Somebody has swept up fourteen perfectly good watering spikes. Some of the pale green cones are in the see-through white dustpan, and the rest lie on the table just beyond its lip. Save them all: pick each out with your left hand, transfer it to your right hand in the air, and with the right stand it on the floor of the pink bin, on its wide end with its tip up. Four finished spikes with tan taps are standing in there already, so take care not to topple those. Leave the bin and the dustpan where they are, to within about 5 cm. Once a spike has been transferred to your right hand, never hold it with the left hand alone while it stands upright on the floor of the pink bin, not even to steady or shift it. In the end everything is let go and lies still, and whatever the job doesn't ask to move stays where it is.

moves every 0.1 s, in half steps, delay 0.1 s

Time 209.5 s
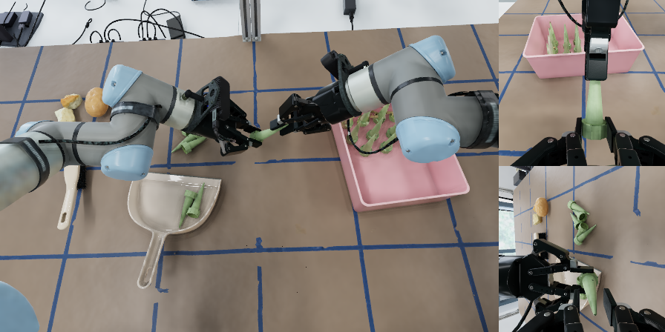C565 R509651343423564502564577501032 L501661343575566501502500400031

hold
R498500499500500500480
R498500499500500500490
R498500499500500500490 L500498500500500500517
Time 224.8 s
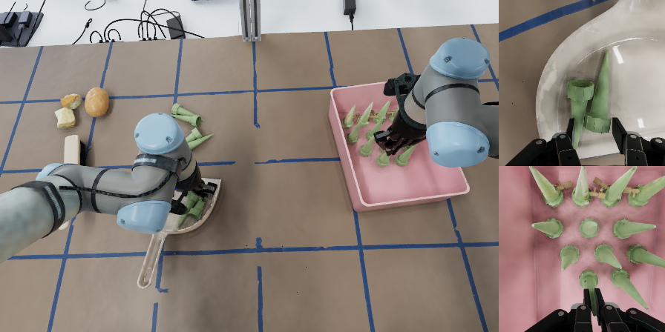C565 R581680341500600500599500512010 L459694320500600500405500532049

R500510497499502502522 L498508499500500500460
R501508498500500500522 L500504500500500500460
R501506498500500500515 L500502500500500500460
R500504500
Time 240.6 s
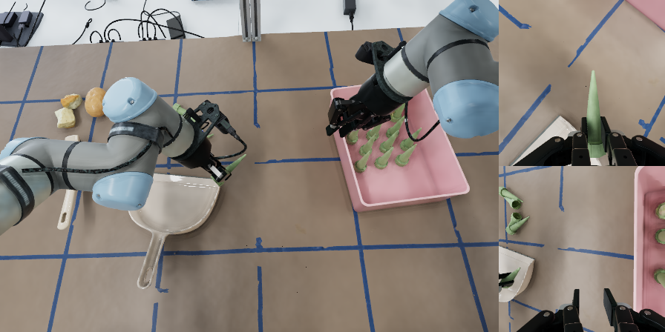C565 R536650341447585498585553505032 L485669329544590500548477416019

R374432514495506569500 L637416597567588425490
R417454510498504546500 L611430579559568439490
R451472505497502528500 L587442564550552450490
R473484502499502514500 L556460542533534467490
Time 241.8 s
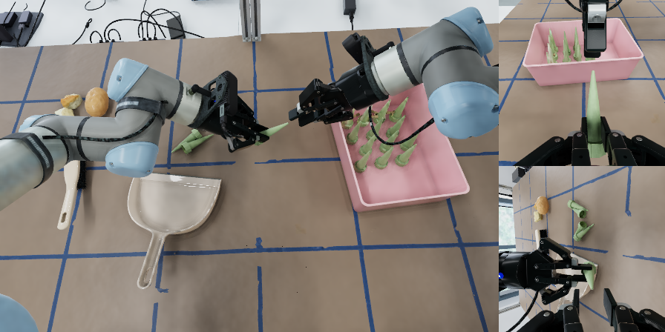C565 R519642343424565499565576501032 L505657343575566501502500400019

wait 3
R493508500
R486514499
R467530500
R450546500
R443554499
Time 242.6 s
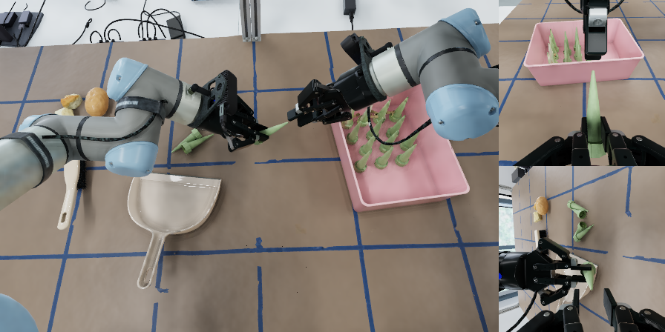C565 R518644343425566499566575501032 L505657343575566502502500400019

R440556500498500499500
R448548498
R460538500
R474524498498500499468
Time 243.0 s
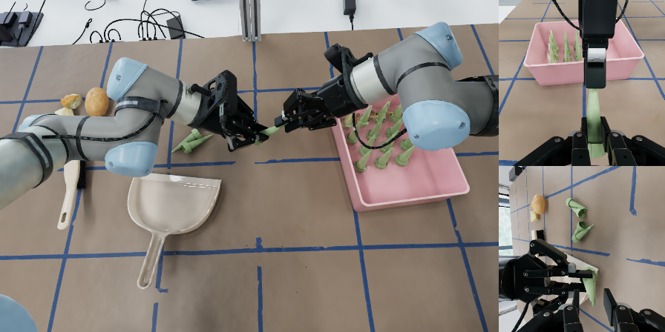C565 R511649343425566499566575501032 L505657343575566502502500400019

R486516499500500500468
R491508498500498500468
R497506498
R498504499500498500480
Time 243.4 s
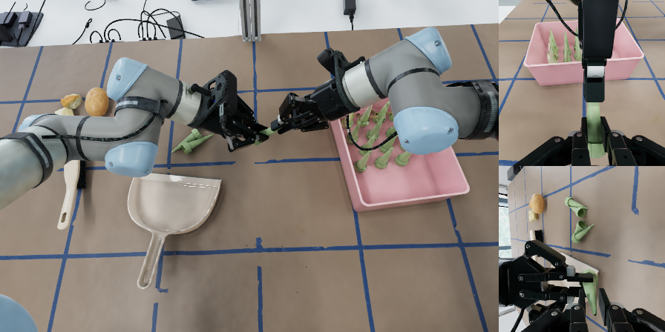C565 R510651343425566499566575501009 L505657343575566502502500400019

R498502499500500500491
R500500500500500500491 L500498500500500500529
R500500500500500500491 L500498500500500500529
L500498500500500500529
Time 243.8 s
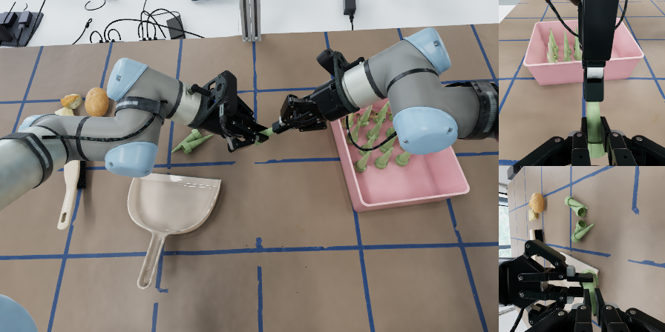C565 R510651343425566499566575501009 L505657343575566502502500400019

L500498500500500500529
R510494500 L490494500500500500524
R518488499 L480488500500500500509
R552482497499500492491 L450490503498496509500
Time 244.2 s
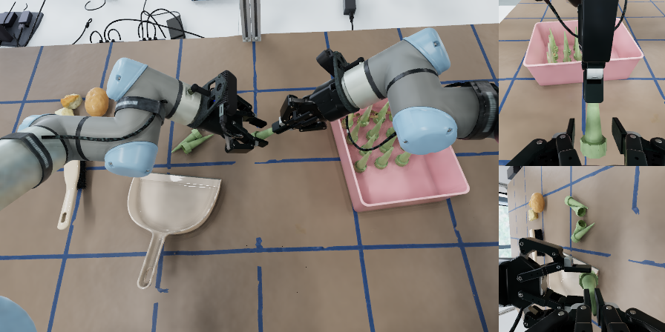C565 R510651343425566498566575501009 L504656343575566501502500400048

R585474494501500486491 L424492505497492518500
R628478490503498472491 L392514511493480540500
R663484483505498461491 L366534514489470557500
R691494480505496451491 L347558520488456576500
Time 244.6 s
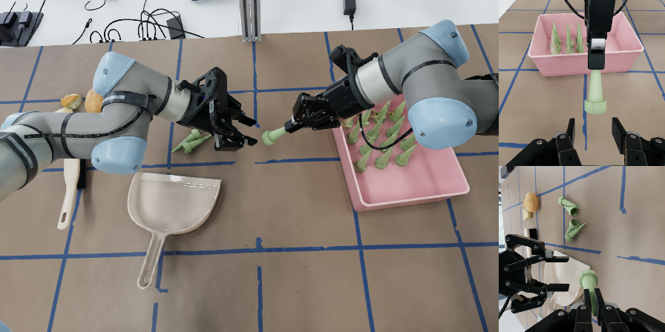C565 R521649342430572498572570502009 L495656344568573504506499400048

R709500476504494445491 L333574524488448589500
R718504474505494441491 L325584528495438596500
R723506474505494441491 L323586531499434600500
R726508473504494438491 L330582532507434596500
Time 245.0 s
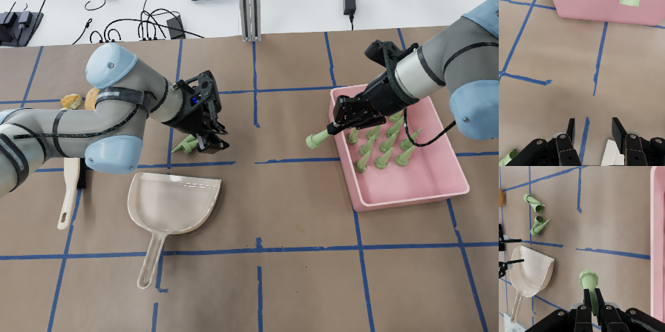C565 R546650340449586499586551505009 L475666346535593511529501404048

R727508472504494438491 L340578529512436590500
R729508470504494438491 L369566521513448572500
R729508470502494438491 L397552517512460557500
R717508472502494441491 L432534511509474537500
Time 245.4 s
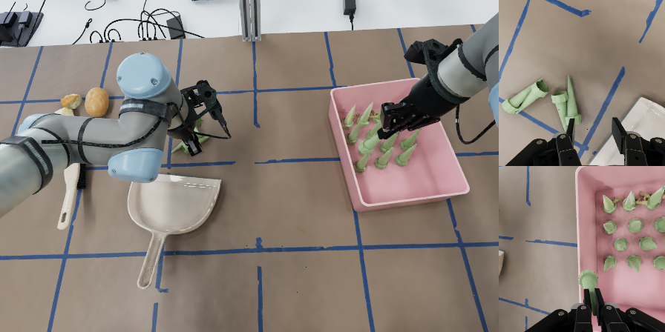C565 R573651336472596499596528508009 L457675350497598519548518414048

R703506474502494444491 L460520507506484522500
R665504477501494456491 L479512501503492512500
R632502482501496466491 L490508500501496506500
R587500488500498477491 L496506499
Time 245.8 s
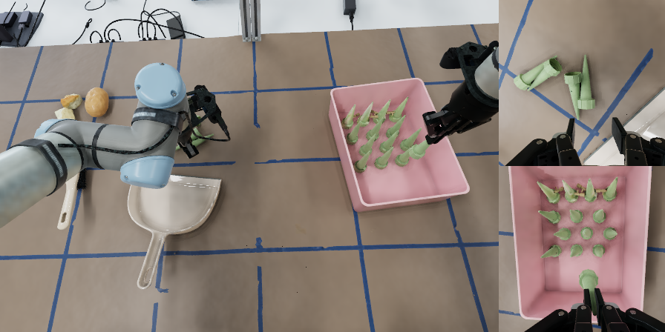C565 R596652334494600499599506511009 L452677350487597521551525418048

R553500493501498486491 L498506499
R528498496500500493491 L498504499
R514498498
R507498498
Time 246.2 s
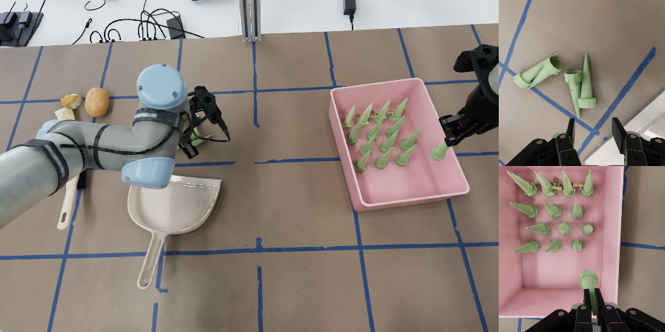C565 R602653333499600499599501511009 L452677350486597521552525418048

R504498498
hold
hold
hold
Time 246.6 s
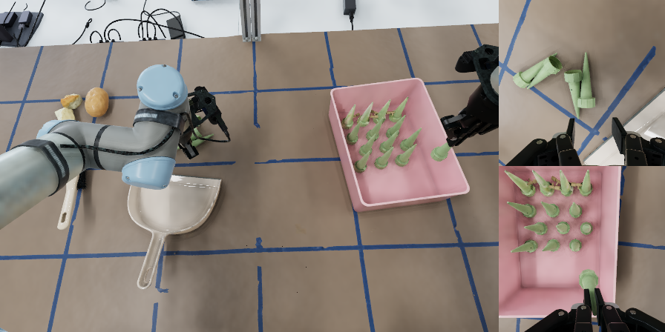C565 R603652332500600500599500511009 L452677350486597521551525418048

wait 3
R499512502 L498510503
R499524502 L496520505
R499554502 L493544512
R499582502 L491566516
R500610500 L488580519
R500630500 L487586520502498501500
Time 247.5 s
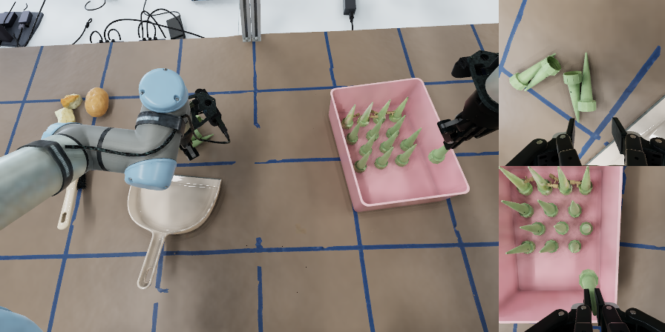C565 R603659333500600500599500511009 L451683352486597521551525418048

R500628500 L488578516
R500622500 L489568514
R498598499 L490550510
R498578499 L492538507
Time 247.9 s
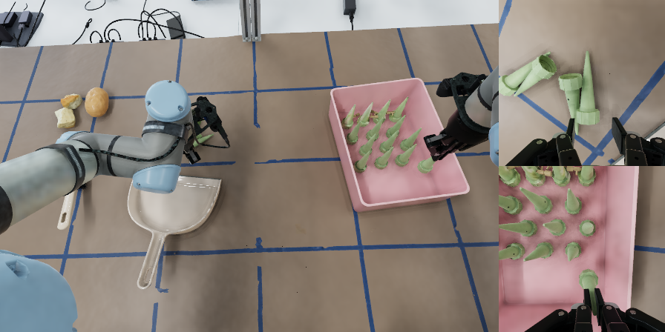C565 R603672333500600500599500511009 L450691354486597521552526418048

R498554499 L494524505
R498538499 L495516504
R500524500501500498523 L496508502500500500460
R500516500501500498523 L497504500500500500460
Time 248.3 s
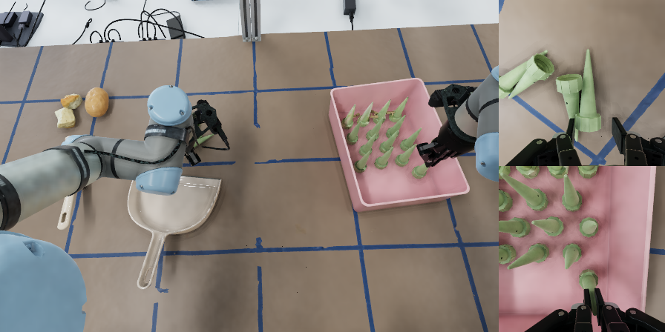C565 R603680333500600500599500511009 L449694354486597522552526419048

R500510500500500500523 L497502500500500500460
R500506500500500500523
R498504499498500499515 L500502500500500500463
L500502500499500502470
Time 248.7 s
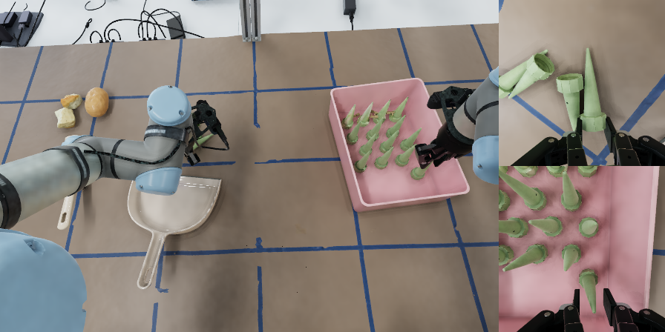C565 R603681333500600500599500511032 L449695354486597522552526419030

L500502500499500502470
R500494500 L501494498499500502470
R500486500 L502488497
R500454500 L508464493498500499490
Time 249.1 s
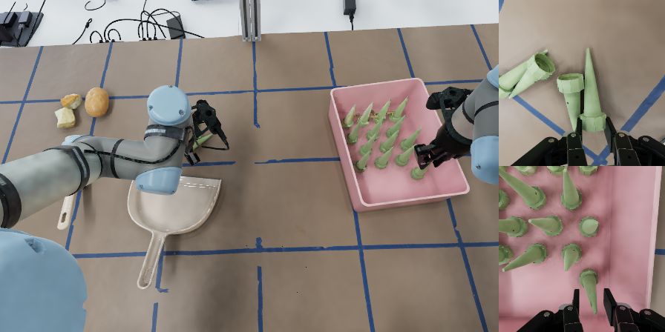C565 R602681333500600500599500511032 L449695354485597522552526419030

R499426502 L512438491
R482394504501500506500 L533410490498510486490
R462374507502500511500 L552392487495516476490
R419378511501502526500 L587390481493530457490
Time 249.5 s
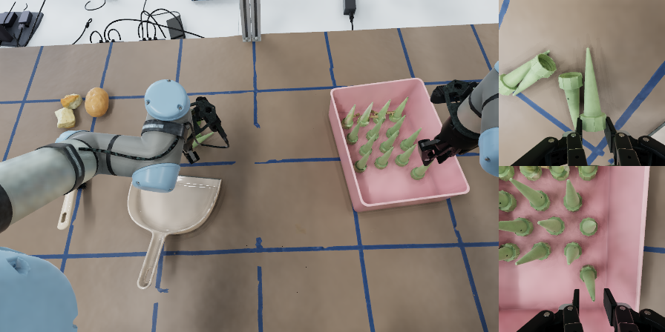C565 R601672333499600499599501511032 L451688353488597520551523417030

R382386516501504536500 L617394475490542440490
R344404520499506547500 L643402470491552426490
R316420524499506554500 L663408468493560414490
R298430525497506560500 L674410466499562406490
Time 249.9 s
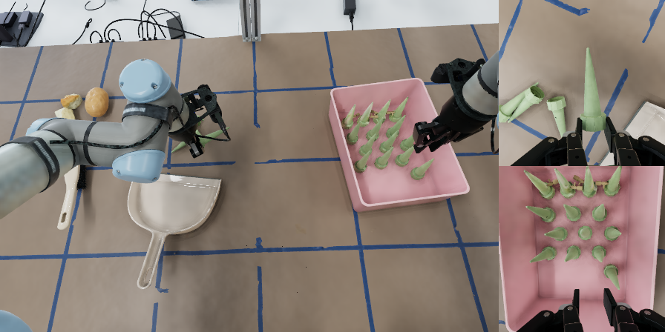C565 R587660335484599499598516510032 L466677349517597515539507408030

R289436526497506563500 L678412464504562402490
R284438527496506565500 L668416467510556404490
R282440526496508565500 L657420469513550410490
R281440527495508566500 L626438473513540427490
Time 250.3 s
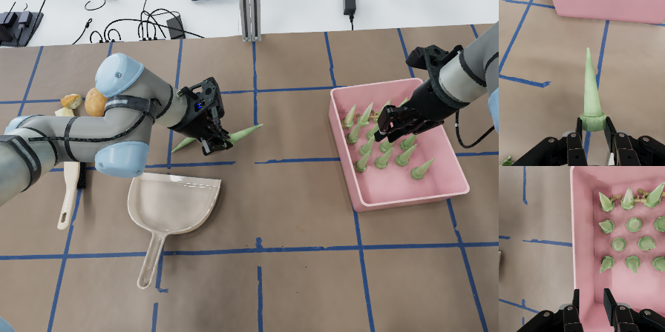C565 R561653338459591499591541507032 L487667345556582506515497401030

R281440527495506566500 L599450479512530441490
R294444527494506564500 L565466487509518462490
R306446524495504559500 L539478492505510476490
R344456520497504548500 L521488496502506487490
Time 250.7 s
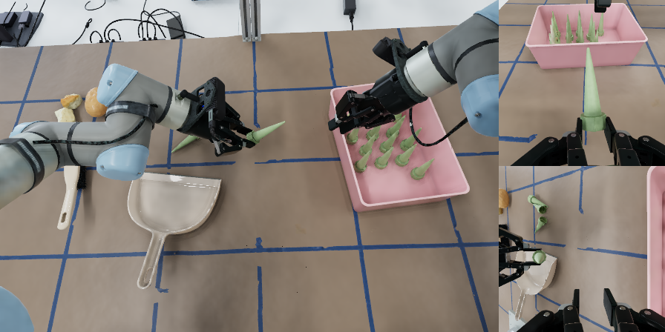C565 R535646341436577498577564503032 L498662343574567502503500400030

R377464517497504538500 L510494497502502494490
R419476511499502524500 L504496501
R452484507499502514500
R475490503500500507500
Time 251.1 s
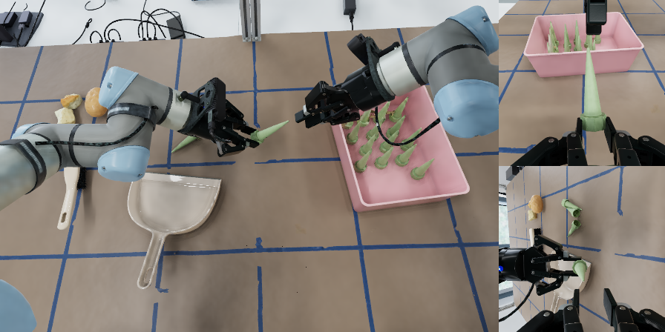C565 R521643343425566498566575501032 L499661343576565502502500400030

R488494503
R493496502
R498496503
hold
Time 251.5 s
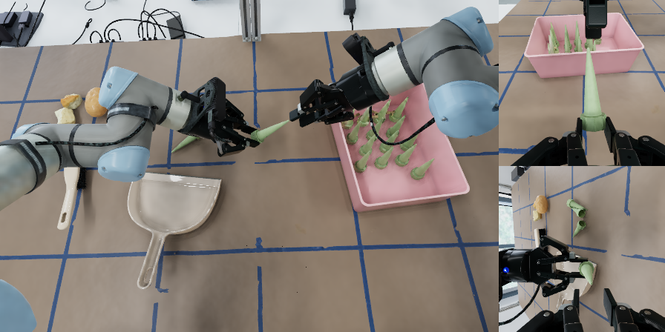C565 R520642343424566498565576501032 L499661343576565502502500400030

hold
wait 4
R496508502499498502500
R489514504495496504500
R472530507494494505500
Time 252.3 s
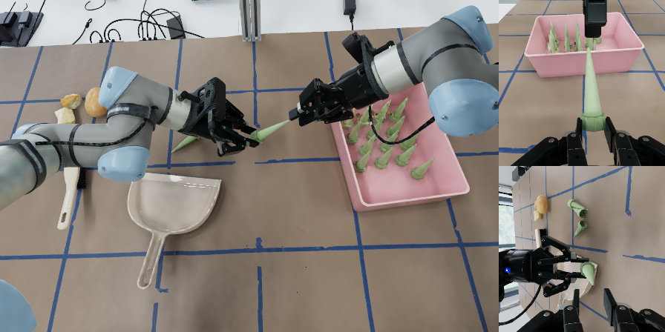C565 R520642343424565498565576501032 L499661343576565502502500400030

R457544507492492507500
R445550506494492505500
R440554502495494504500
R447544500
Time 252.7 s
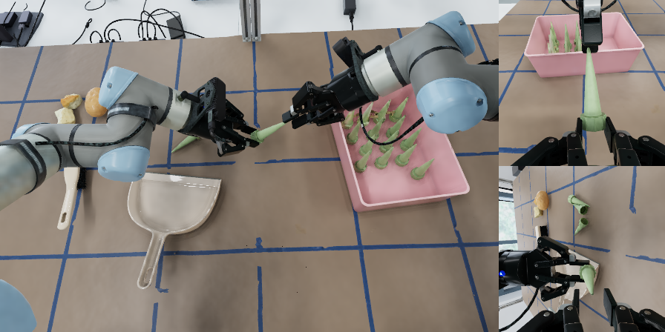C565 R515646344423563494563577501032 L499661343576565502502500400030

R458534499
R472522497499500502468
R485514496500500500468
R492508497500500500468
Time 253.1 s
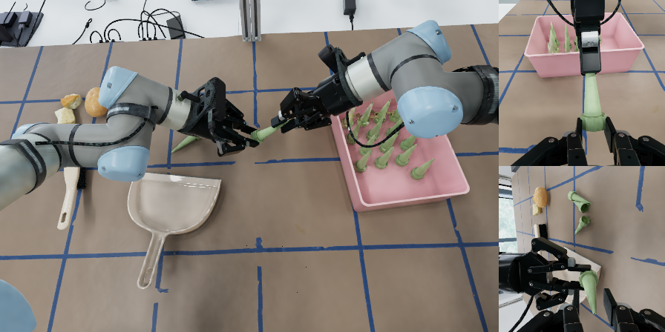C565 R510651344423563492563578501032 L499661343576565502502500400030

R497504498
R498502499500500500480
R498502499500500500490
R498500499500500500490 L501500498500500500514
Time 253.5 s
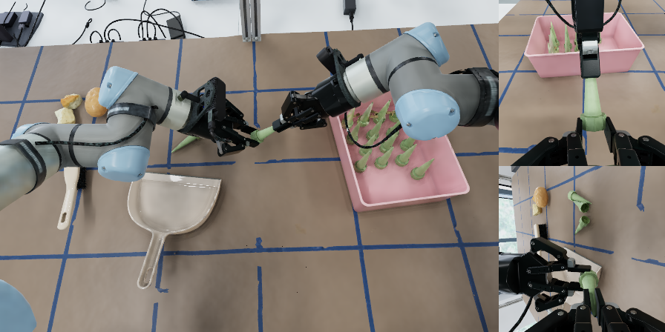C565 R510651344423563493563578501010 L499661343576565502502500400030

R500500500500500500490 L498500499500500500512
R510494500 L491494498500502500512
R518490499 L480490500500502500512
R554484496500498490490 L454488505507508508511
